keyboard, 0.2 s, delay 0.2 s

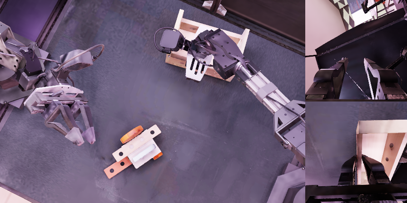R 115 1150 329, -15 99 4, 28 1 96, 12. L -128 781 73, 66 -18 -73, 42 90 15, 33. Camera 1212, 0 98 18, 100 0 0

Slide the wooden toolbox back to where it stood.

R> a8 w8 q1 x12
